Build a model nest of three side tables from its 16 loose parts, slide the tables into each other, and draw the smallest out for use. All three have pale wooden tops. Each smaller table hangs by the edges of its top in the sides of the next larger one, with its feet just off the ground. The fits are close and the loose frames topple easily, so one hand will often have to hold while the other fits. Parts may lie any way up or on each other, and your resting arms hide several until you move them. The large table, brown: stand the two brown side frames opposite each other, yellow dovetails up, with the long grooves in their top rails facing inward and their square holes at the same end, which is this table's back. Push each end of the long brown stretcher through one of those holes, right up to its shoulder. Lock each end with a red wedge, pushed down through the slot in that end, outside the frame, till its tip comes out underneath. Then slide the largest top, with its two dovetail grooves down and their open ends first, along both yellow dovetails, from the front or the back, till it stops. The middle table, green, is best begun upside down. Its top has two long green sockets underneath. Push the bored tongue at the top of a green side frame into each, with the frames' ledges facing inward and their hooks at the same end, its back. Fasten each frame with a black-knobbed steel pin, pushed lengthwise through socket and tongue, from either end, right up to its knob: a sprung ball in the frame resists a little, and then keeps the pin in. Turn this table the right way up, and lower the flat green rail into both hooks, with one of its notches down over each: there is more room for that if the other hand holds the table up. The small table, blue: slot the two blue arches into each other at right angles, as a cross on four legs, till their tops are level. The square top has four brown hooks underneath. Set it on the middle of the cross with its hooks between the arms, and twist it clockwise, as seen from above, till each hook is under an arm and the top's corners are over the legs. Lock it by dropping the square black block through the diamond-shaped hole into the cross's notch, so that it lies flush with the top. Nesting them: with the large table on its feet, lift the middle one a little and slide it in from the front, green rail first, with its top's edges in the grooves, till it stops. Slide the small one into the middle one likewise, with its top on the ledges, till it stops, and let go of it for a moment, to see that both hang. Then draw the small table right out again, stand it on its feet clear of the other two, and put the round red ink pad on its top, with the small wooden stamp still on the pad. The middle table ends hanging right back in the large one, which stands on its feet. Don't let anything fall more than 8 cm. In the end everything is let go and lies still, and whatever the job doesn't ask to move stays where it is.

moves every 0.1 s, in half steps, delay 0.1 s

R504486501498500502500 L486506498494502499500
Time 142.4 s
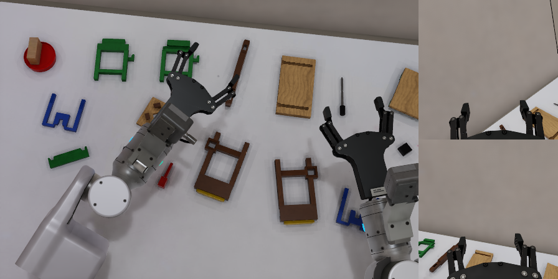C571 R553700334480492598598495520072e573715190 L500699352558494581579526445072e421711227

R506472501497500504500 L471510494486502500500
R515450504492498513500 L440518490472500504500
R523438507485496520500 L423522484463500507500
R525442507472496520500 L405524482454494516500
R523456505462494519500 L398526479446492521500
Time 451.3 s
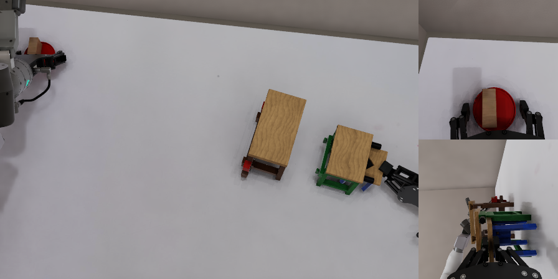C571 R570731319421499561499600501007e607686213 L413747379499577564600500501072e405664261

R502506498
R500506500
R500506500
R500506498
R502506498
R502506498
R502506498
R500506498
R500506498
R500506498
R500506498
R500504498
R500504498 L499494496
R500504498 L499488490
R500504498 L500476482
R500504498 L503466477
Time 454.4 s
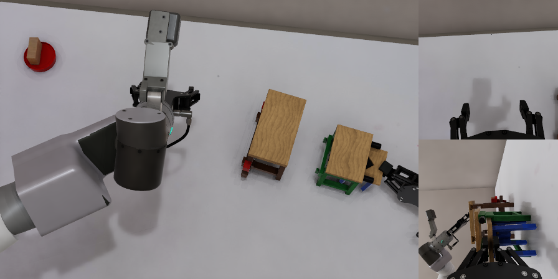C571 R570731319421499561499600501006e607686213 L482714345505577563600501490072e408659265

L644470449502512498500
L642476447502512500500e593452550
L642482447500510500500e605422549
L635484452504512503500
L633492450504512501500
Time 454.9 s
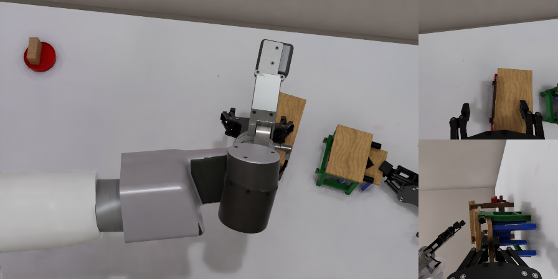C571 R570731319421499561499600501006e607686213 L519709331512577562598499482072e432652277

L628510445500510502500
L624518447502510502500
L600530461502510502500
L579540469500508500500
L547542486
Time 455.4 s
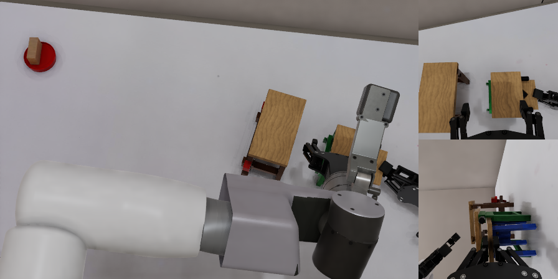C571 R570731319421499561499600501006e607686213 L549713319517577562596500473072e458649279

L527538494
L508528503
L504520501
L501508504
L502502500
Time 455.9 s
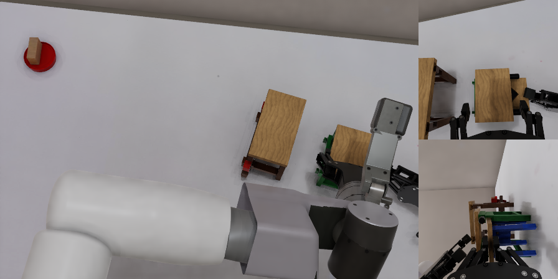C571 R570731319421499561499600501006e607686213 L554720318517577562596500472072e464653278

L502500500
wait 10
L500504502
L501506504500502500500
L499512510
L500518516
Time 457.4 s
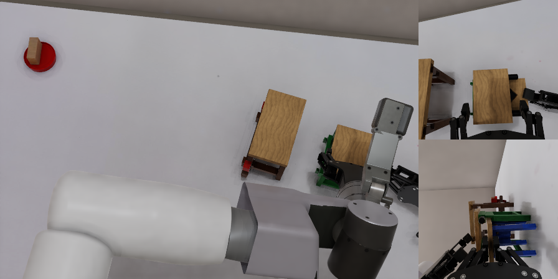C571 R570731319421499561499600501006e607686213 L555721318519577561596500471072e465653278

L501522520
L502522518
L502520514
L502518512
L501512508e500518498
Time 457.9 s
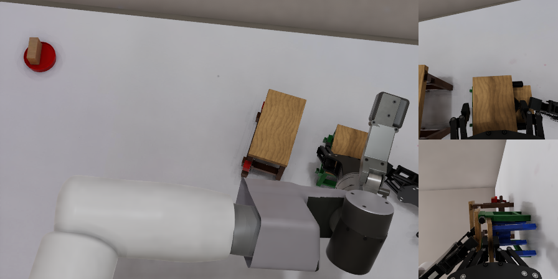C571 R570731319421499561499600501006e607686213 L556726323518577561596500471072e466656277

L499506504e498516498
L498504500
L496500503
L496500503
hold
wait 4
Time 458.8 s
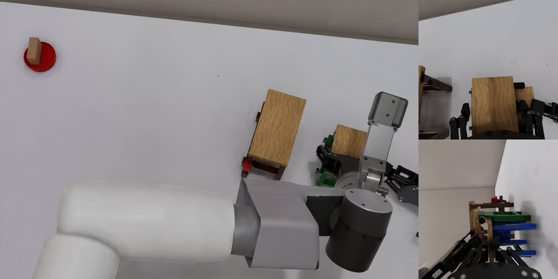C571 R570731319421499561499600501006e607686213 L556727323518577561596500471072e466658277

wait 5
L500500500500500500460
L500500500500500500460
L500500500500500500460
L500500500500500500460
L500500500500500500460
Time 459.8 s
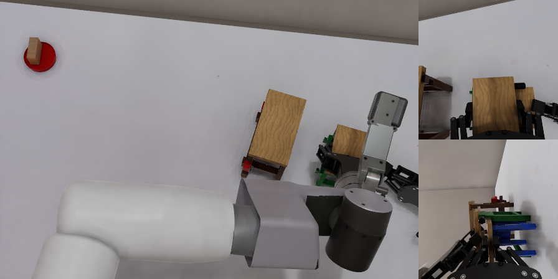C571 R570731319421499561499600501006e607686213 L556727323518577561596500471062e466658277

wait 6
R506502497
R512502496
R521502493
R529500490
R539500489
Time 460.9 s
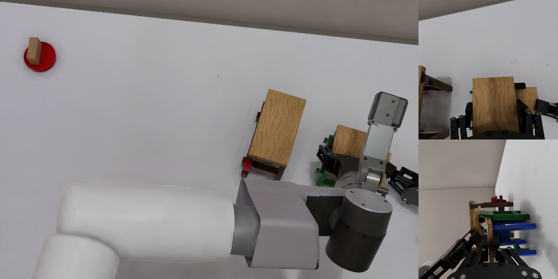C571 R572731318421498561499600501006e607685214 L556727323518577561596500471062e466658277

R545500488
R547498488
R545496488
R538494483
R531492478
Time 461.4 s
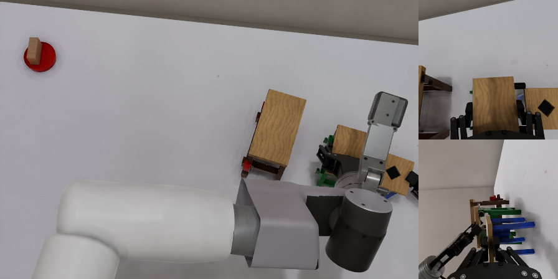C571 R582732314421499561499600500007e608684214 L556727323518577561596500471062e466658277

R507490461502498500494
R483488448504492499494
R453484436504488501494
R432482428502488502494
R418482432501488504494
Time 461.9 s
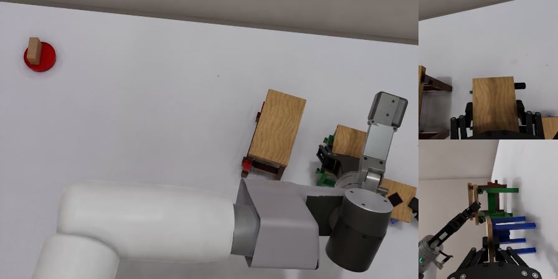C571 R579732301418501557502600501007e613680204 L556727323518577561596500471062e466658277

R417482440503490506494
R427484463503494506494
R439488480501498506494
R451490494
R462492499
